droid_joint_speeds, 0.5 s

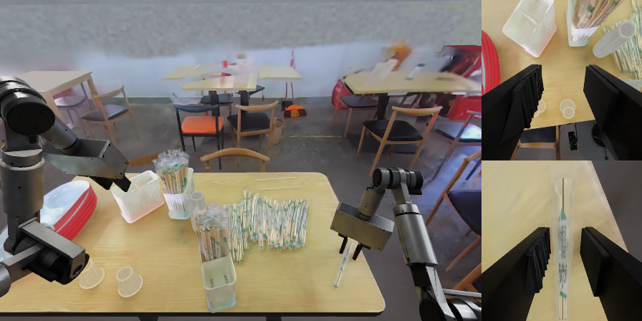R joints 139 -91 -57 -75 -8 114 28, 560 -345 12, 0 1 -100, -57 -82 -1, 30. L joints 18 86 -86 -105 -21 140 -34, 582 318 281, 39 -7 -92, -17 -98 0, 41. Base. Camera 121 -2 660, 83 0 -56, -1 -100 -1

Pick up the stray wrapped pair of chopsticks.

[0.00, 0.00, 0.00, 0.00, 0.01, 0.00, 0.00, 0.91, 0.00, 0.00, 0.00, 0.00, 0.00, 0.00, 0.00, 0.44, 0.000, 0.000, 0.000]
